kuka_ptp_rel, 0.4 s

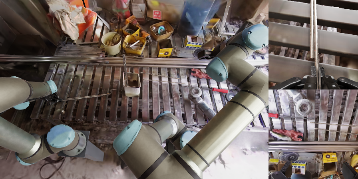R joints 44 -127 110 -96 -70 -42, 374 -397 426, 48 0 -88, 0 100 0, 87. L joints 119 -82 139 -138 -117 -69, 284 501 15, 9 -47 -88, -98 -18 0, 8. Camera -155 -41 1014, 49 1 -87, 5 -100 1

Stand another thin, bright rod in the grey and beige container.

R: GRIP(87.6)
L: PTP_REL {A1 3.53, A2 0.64, A3 -3.00, A4 4.26, A5 1.08, A6 3.79}
L: GRIP(0.0)
